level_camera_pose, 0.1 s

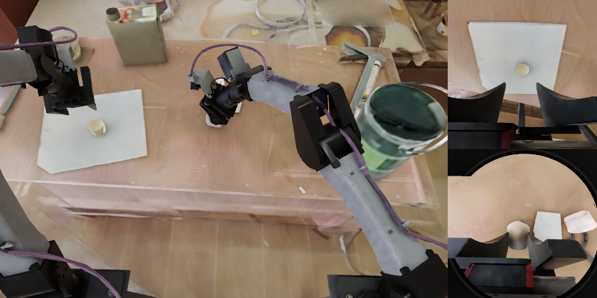R -36 728 530, -61 77 19, 32 2 95, 40. L -404 628 492, -10 88 47, 98 0 21, 72. Camera 759, -1 87 49, 100 1 0
R491682382439577519532502595040 L399657373490588547598500521072

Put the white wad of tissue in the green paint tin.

R493668382440577521535502594027
